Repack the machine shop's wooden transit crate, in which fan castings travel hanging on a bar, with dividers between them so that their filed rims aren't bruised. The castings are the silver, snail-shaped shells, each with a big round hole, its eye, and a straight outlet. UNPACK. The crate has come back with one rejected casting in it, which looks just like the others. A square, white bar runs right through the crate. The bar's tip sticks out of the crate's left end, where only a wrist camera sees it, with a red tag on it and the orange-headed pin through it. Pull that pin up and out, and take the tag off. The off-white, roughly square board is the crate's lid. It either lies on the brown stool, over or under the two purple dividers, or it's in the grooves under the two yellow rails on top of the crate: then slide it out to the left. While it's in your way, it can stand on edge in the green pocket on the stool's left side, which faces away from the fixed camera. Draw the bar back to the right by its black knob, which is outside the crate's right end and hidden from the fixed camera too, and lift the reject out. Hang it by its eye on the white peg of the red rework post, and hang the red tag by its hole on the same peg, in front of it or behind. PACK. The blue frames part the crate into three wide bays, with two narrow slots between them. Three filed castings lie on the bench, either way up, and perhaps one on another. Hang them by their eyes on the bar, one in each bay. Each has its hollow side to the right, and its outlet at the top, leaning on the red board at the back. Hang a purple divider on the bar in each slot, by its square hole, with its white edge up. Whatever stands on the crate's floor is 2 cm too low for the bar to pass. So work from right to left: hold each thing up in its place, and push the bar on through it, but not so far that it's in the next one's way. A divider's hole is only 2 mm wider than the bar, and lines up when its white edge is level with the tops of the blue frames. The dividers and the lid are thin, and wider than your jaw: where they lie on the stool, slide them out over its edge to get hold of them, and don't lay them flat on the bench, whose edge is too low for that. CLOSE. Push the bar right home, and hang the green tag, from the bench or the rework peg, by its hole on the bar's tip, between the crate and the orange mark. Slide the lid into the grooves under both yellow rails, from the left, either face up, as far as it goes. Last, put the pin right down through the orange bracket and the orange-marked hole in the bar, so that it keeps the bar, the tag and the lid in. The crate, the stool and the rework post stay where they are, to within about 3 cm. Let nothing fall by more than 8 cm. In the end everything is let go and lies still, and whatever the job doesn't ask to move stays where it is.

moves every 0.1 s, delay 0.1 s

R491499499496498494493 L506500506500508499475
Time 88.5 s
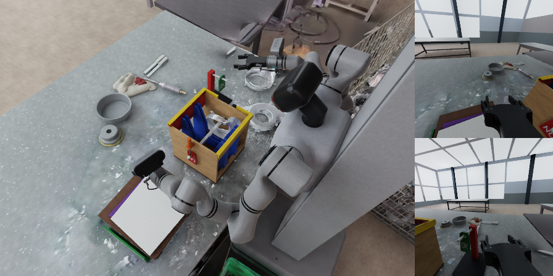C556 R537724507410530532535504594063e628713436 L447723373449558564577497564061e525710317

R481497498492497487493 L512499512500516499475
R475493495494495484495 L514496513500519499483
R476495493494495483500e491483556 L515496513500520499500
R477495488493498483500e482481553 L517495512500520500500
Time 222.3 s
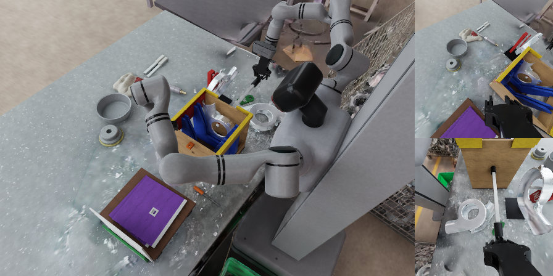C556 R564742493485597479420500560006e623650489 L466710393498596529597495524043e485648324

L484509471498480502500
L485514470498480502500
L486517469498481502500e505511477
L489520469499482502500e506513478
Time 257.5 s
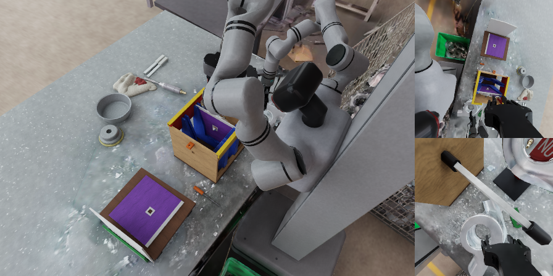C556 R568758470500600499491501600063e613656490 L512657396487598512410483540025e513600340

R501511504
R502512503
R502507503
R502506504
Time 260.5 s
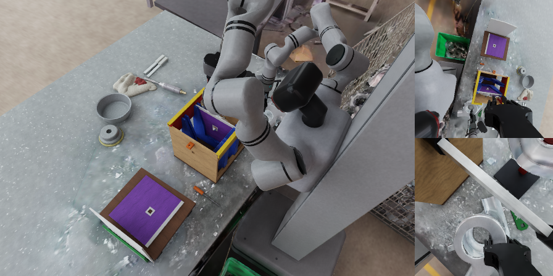C556 R569765472500600500492500600043e613661490 L512657396487598512410483540025e513600340

hold
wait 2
R500486499
R500471499
R500463493496505498490
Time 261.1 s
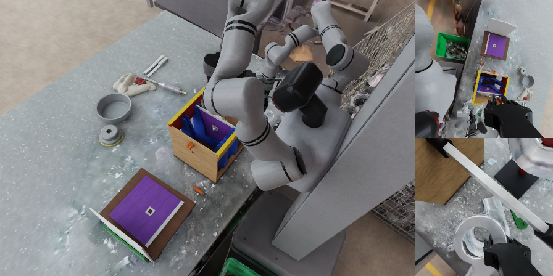C556 R569760470500600500491500600043e613658490 L512657396487598512410483540025e513600340

R502463486493510495490
R501466482490513495490
R500470482490514495490
R499469485490515494490
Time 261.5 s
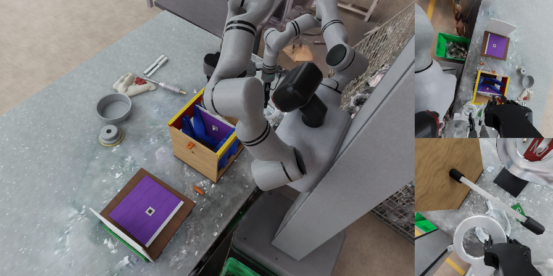C556 R570747464506599487509513599043e612650490 L512657396487598512410483540025e513600340

R496467486489515494490
R491463490489515495490e496494500
R488461493489515495490e494495499
R482458495489515495490
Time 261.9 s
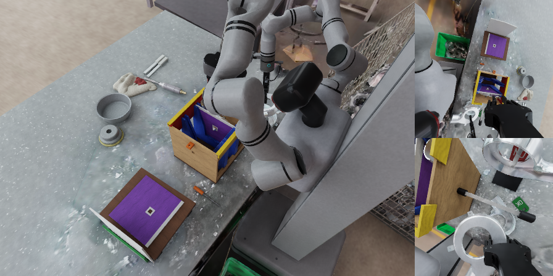C556 R567732459510595470531526591043e610647490 L512657396487598512410483540025e513600340

R477456496489515496490
R469455491489515497490
R466456486489514497490
R463461476489513498490
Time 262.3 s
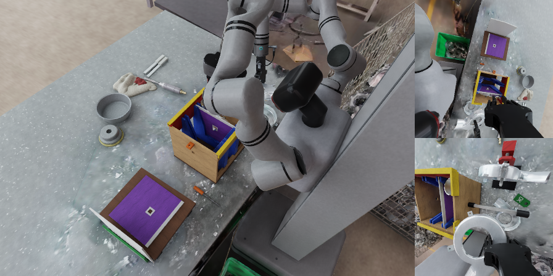C556 R556715457507589454553536577043e603644489 L512657396487598512410483540025e513600340

R463467469489512498490
R469477466490509498490
R475484467492507499490
R478487469492506499490
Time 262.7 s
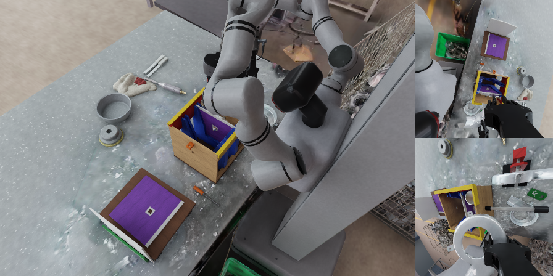C556 R544705445502582443566542562043e594644487 L512657396487598512410483540025e513600340

R486491480495503500490e490507498
R486494479494504499490
R484495473492506497490
R479493467491507497490
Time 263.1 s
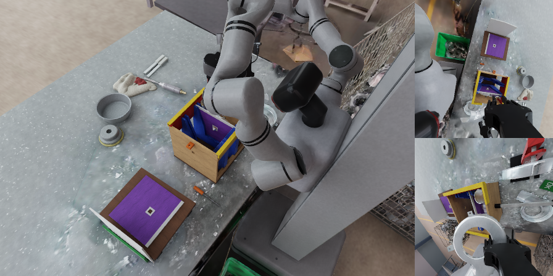C556 R537702436499577436571545553043e590646486 L512657396487598512410483540025e513600340

R486494478494504499490
R486494478493504499490
R482493473490507496490
R482493472490506497490
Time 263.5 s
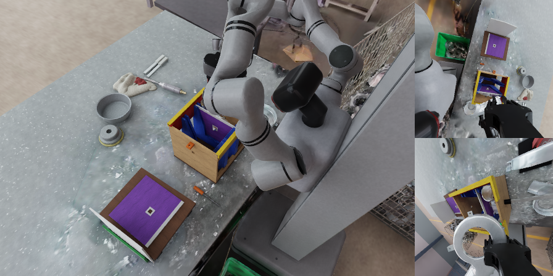C556 R531700426497570428577547542043e586649484 L512657396487598512410483540025e513600340

R484494477490506497490
R485493481490506496490
R486494484491506496490
R489495488494504497490
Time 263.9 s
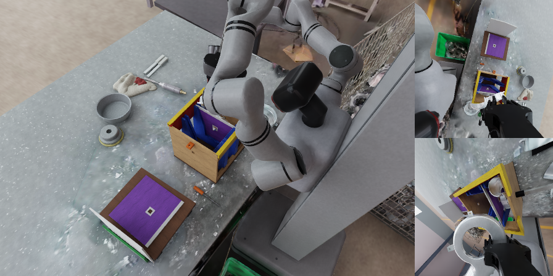C556 R525698419494561421583547530043e583653483 L512657396487598512410483540025e513600340

R491495490494503498490
R491495492494503498490
R492496493495504498490
R493496494495503498490
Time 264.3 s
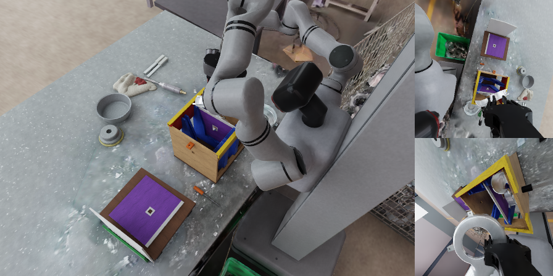C556 R522697416492556417586546523043e581655482 L512657396487598512410483540025e513600340

R493495494495503498490
R493496493495503498490
R493495493495502499490
R496497496497502500490
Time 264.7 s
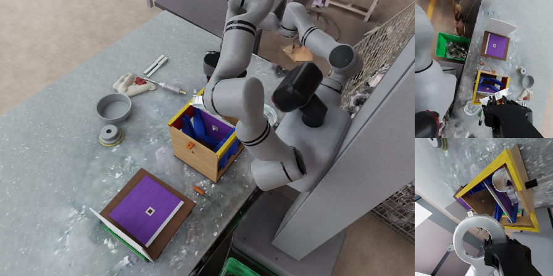C556 R520696414491551415588544517043e580657481 L512657396487598512410483540025e513600340

R498497498
R499497500
R498497501
R498497500
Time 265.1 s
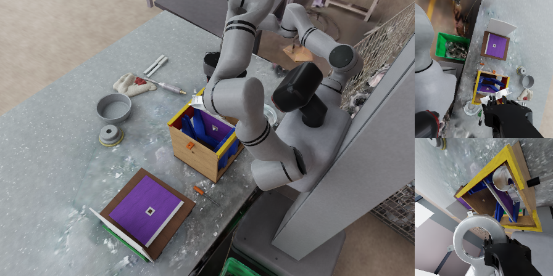C556 R520696414490551414588544516043e580657481 L512657396487598512410483540025e513600340

R498498500
R498498500
R498497500
R498497500
R498498500
R499498499
R499497499
R499497499
R498498500
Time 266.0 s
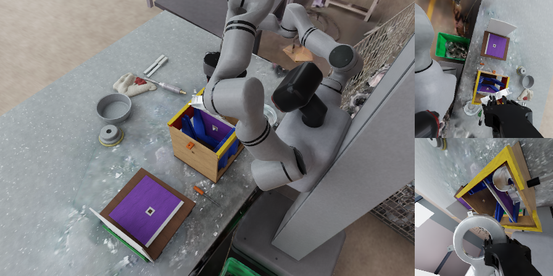C556 R520696414490551414588544516043e580657481 L512657396487598512410483540025e513600340

R498498500
R499497499
R499497499
R499497499
R498498500
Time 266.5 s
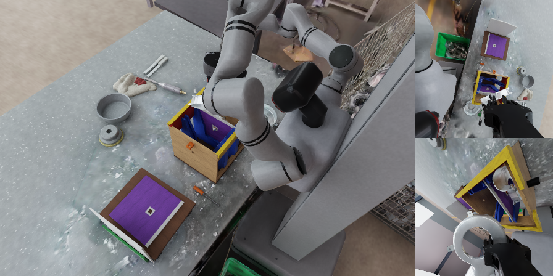C556 R520696414490551414588544516043e580657481 L512657396487598512410483540025e513601340

R499498499
R498498500
R499498500 L500510502
R499498500 L500518504500500501500
R499497499 L499514503
R499497499 L498511502
R499498499 L498512502e503498495
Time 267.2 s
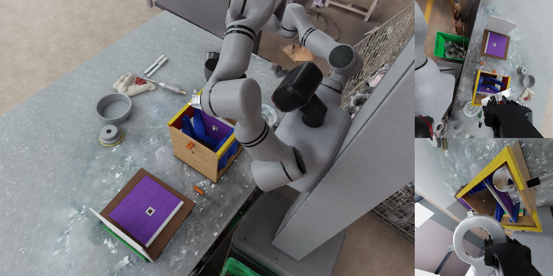C556 R520696414490551414588544516043e580657481 L512664397486598512410483540025e512601339

R499498499 L498513501500500501500e504497495
R498497500 L500506502
R498497500 L500505501
R498498500 L499506501
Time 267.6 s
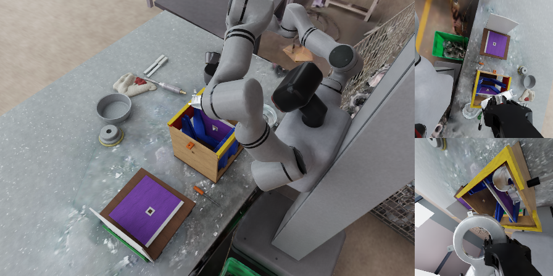C556 R520696414490551414588544516043e580657481 L512666397485598512410482541025e512601338

R499498499 L498507500
R499497499 L497507500
R499497499 L498507501e504497498
R499498499 L498506501e505496498
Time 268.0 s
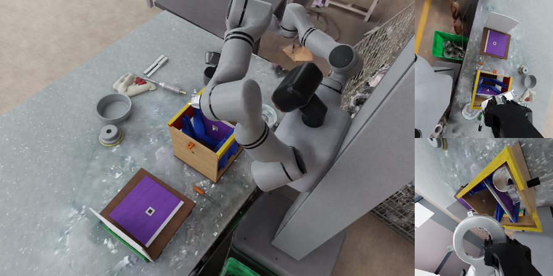C556 R520696414490551414588544516043e580657481 L511669398485598512410482540025e512601338

R499498499 L501502501
R499498499
R499498499
R498497499
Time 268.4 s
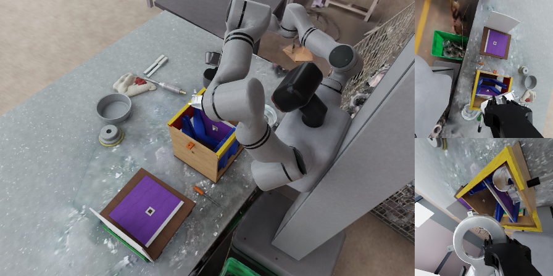C556 R520696413490551414588544516043e580657481 L511670398485598512410482540025e513600337

R499498500
R499498500
R499498500
R499498500
R499498500
R499498499
R499498499
hold
L500500500500500500475
L500500500500500500475
L500500500500500500485
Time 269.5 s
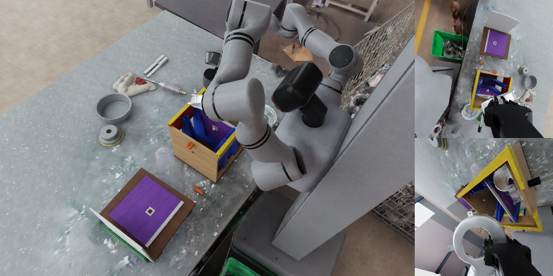C556 R520696413490550414588545516043e580657481 L511670398485598512410482540005e513600337

hold
hold
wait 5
R500500500500500500517
R500500500500500500517
